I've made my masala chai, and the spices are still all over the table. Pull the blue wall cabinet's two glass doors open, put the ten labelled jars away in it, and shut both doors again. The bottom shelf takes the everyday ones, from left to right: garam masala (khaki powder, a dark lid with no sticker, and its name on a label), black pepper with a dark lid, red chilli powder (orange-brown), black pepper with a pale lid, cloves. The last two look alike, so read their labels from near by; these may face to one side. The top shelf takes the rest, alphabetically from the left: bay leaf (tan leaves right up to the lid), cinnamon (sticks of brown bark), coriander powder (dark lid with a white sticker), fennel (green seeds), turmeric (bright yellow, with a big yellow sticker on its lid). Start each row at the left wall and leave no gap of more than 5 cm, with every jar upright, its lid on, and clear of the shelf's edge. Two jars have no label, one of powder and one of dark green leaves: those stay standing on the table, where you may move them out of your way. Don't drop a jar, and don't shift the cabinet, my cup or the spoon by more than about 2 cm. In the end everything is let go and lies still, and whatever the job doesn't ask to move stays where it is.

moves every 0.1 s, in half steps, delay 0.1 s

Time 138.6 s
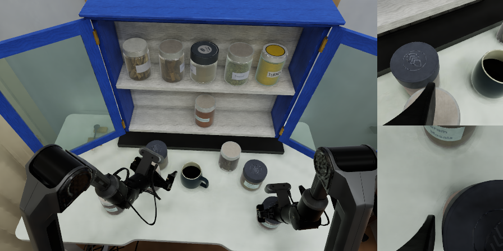C551 R579722329495591541600501509099 L487698360543556571585501448099

R505462470494502500500 L583506522508510498500
R505460470494502500500 L585506518506510498500
R504452466494502500500 L585506514506510496500
R504444466494502500500 L587506510506510496500
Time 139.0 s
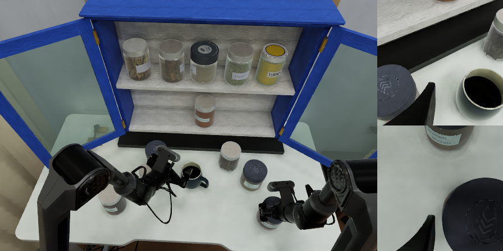C551 R579714328495591542600501509099 L501699363548552571582502443099

R506434462494498496500 L586508506506510496500
R506428460494496492500 L586508504506510496500
R508426458492498494500 L586508502506508496500
R506428458492502498500 L586506500506508496500
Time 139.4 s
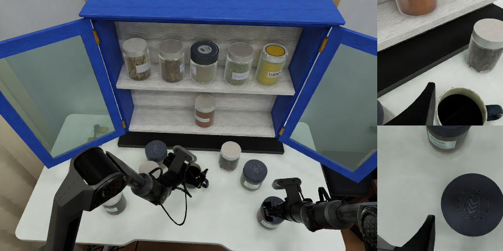C551 R580701323498591542600498510099 L515700363553549569579502438099

R499452448492502504500 L586508494506510496500
R495476436492502506500 L584510488504510496500
R496496450494502504500 L583512482504510496500
R500506464494502502500 L583510478504510494500
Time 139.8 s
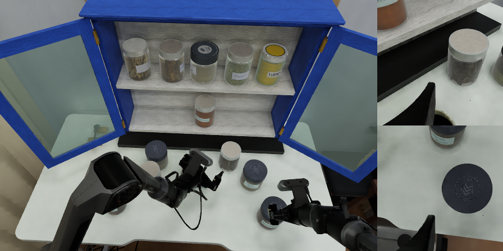C551 R580694317496591541600500509099 L528702362558545568575502434099

R501508480494502500500 L583510476504510494500
R501506486 L583510474504510494500
R501506488 L555506483502506496500
R501506488 L549504486502504496500
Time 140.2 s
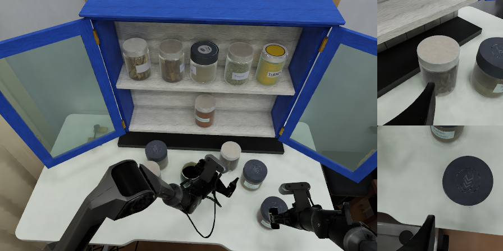C551 R580694316496592540600501508099 L541703357563542565571501430099

R502506490 L547504486502504496500
R502504492 L551506485502506496500
R500502496 L537506488
L532504490
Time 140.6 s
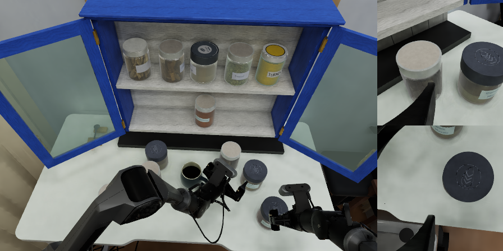C551 R580695314496592538600501508099 L547704355566540564570500428099

L528504493502502498500
L528504493
L526506493
L524504495500502498500
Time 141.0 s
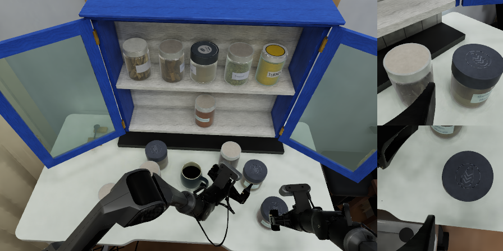C551 R580695314497592538600500508099 L551705353567539564569500428099

L522502495
L522502495500504498500
L522504493
L516504495
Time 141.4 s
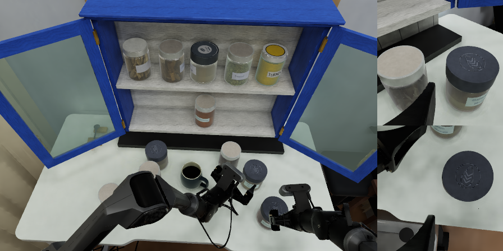C551 R580695314497592538600500508099 L553705353567537564569500427099

L512502497
L508502498
L506502500
L506502500
L506504500
L506504500
